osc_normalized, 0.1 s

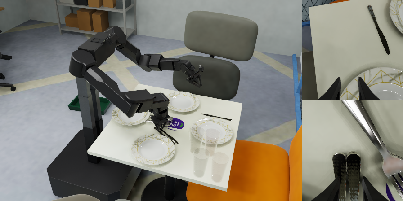R 425 -75 16, -1 0 -100, 55 83 0, 29. L 578 320 134, 70 -19 -69, -23 -97 3, 22. Camera 880 -1459 1221, -29 77 -56, 94 35 0

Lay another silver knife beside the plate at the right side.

[0.001, -0.004, -0.001, 0.000, 0.000, 0.000, 0.42, -0.017, 0.025, 0.010, -0.004, 0.001, -0.013, 0.57]
